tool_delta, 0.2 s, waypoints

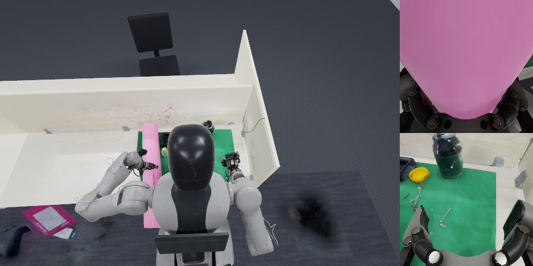R 193 1254 524, -23 24 94, 97 -2 24, 120. L -336 1338 440, 32 94 5, 93 -33 15, 108. Camera 1397, 0 88 48, 100 0 0

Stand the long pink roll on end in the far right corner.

R499503495500501501501 L500500500500501500459
